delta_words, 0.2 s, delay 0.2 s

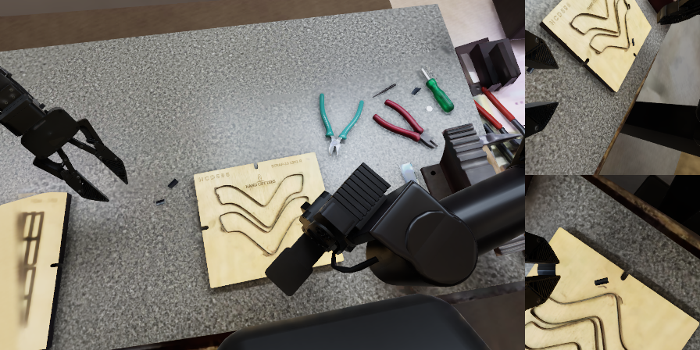R 103 669 99, 0 100 0, -73 0 69, 13. L -272 620 182, 52 70 -48, -68 0 -73, 39. Camera 779, 0 95 31, 100 0 0

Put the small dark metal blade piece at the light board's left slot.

R left 93 down 35 near 33 ccw 8 close 6 L right 0 open 1
